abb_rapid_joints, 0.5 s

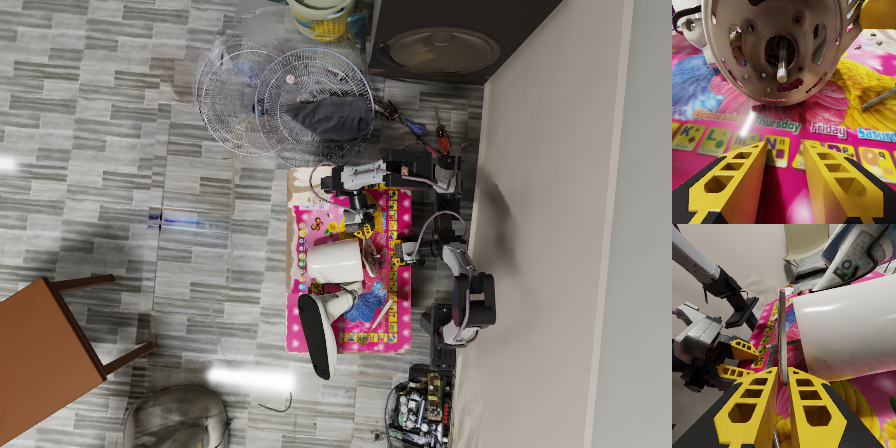R joints 1 120 67 -70 -67 -106, 267 -76 81, -24 92 -32, 94 14 -31, 8. L joints -85 114 51 -34 -56 -98, 163 -23 12, 82 13 -55, 16 -99 0, 35. Camera 357 -47 1529, 0 -4 -100, -100 -4 0
T_ROB_R: MoveAbsJ [1.5,120.1,67.1,-70.2,-67.2,-105.9], vmax, fine, tool0;
T_ROB_R: g_MoveTo 8.1;
T_ROB_L: MoveAbsJ [-85.2,114.1,51.5,-33.7,-56.1,-97.7], vmax, fine, tool0;
T_ROB_L: g_MoveTo 35.0;

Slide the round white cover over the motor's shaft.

T_ROB_R: MoveAbsJ [1.6,117.8,65.9,-70.0,-66.8,-105.9], vmax, fine, tool0;
T_ROB_R: g_MoveTo 21.2;
T_ROB_L: MoveAbsJ [-81.8,111.1,47.7,-27.0,-56.2,-89.8], vmax, fine, tool0;
T_ROB_L: g_MoveTo 34.0;
